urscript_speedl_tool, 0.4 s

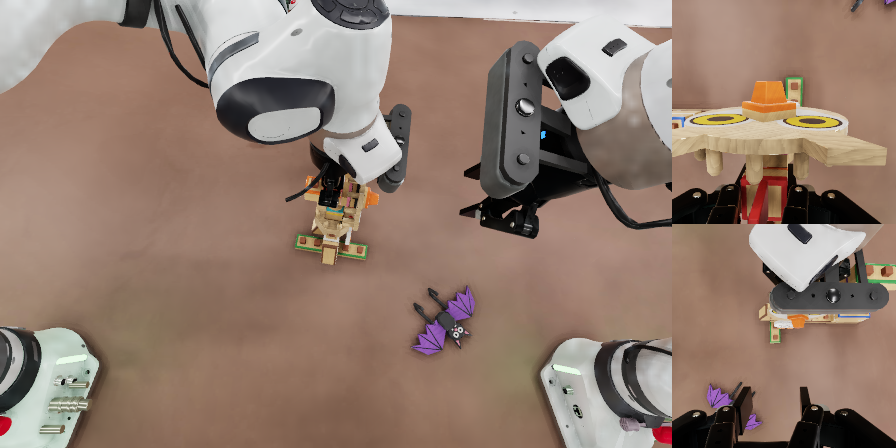R 183 397 201, -23 96 18, 16 -14 98, 46. L 14 569 288, -1 100 -1, -17 -1 -99, 32. Camera 790, 3 93 37, 100 -3 0

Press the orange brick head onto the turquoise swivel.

speedl(in_tool([0.001, 0.000, 0.000, 0.00, 0.00, 0.00]), a=5) # right
rq_move(125) # right
speedl(in_tool([-0.001, 0.000, 0.000, 0.00, 0.00, 0.00]), a=5) # left
rq_move(255) # left
